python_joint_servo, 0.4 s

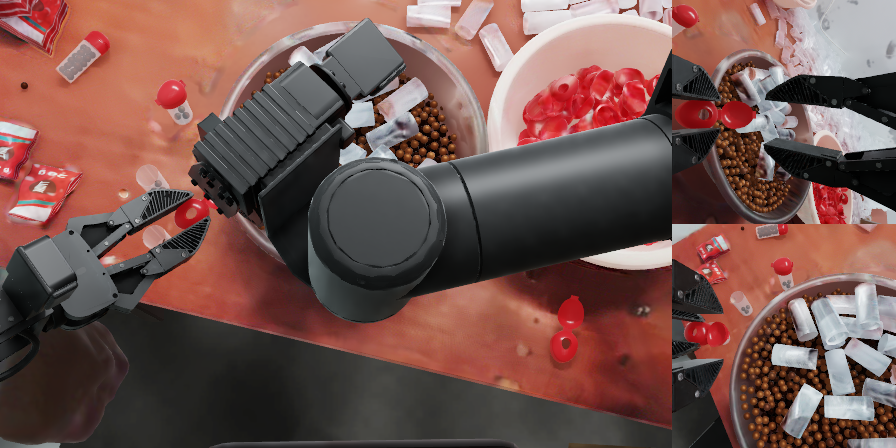R joints -75 -16 90 -120 -160 -59 -72, 366 117 203, 20 28 -94, -68 -65 -34, 42. L joints 39 52 6 -132 18 11 -22, 352 172 159, 61 -66 -44, -78 -59 -21, 27. Camera 149 -2 864, 27 4 -96, 2 -100 -3
right.servo_j([-1.301, -0.273, 1.571, -2.093, -2.800, -1.035, -1.252])
right.gripper.move(0.042)
left.servo_j([0.683, 0.903, 0.098, -2.296, 0.308, 0.187, -0.387])
left.gripper.move(0.027)

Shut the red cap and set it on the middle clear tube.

right.servo_j([-1.382, -0.306, 1.580, -2.002, -2.808, -0.762, -1.233])
right.gripper.move(0.044)
left.servo_j([0.571, 0.637, -0.047, -1.887, 0.144, -0.449, -0.300])
left.gripper.move(0.020)
